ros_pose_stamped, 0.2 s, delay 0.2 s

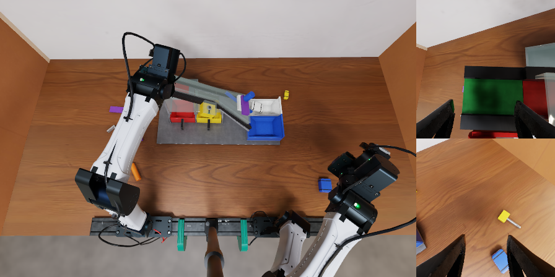R 201 -418 242, 58 -51 -64, -65 -76 1, 41. L 465 198 282, 62 38 -68, 0 -88 -48, 59. Camera 49 9 891, 32 1 -95, 0 -100 -1
right_pose: {position: {x: 0.2010, y: -0.4184, z: 0.2423}, orientation: {x: 0.849, y: -0.312, z: 0.399, w: 0.151}}
right_gripper: {position: 0.0412}
left_pose: {position: {x: 0.4647, y: 0.1982, z: 0.2824}, orientation: {x: -0.914, y: 0.083, z: -0.320, w: 0.235}}
left_gripper: {position: 0.0590}

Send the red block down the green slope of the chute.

right_pose: {position: {x: 0.2010, y: -0.4184, z: 0.2423}, orientation: {x: 0.849, y: -0.313, z: 0.399, w: 0.151}}
right_gripper: {position: 0.0423}
left_pose: {position: {x: 0.4124, y: 0.2180, z: 0.3083}, orientation: {x: -0.919, y: -0.033, z: -0.324, w: 0.224}}
left_gripper: {position: 0.0645}
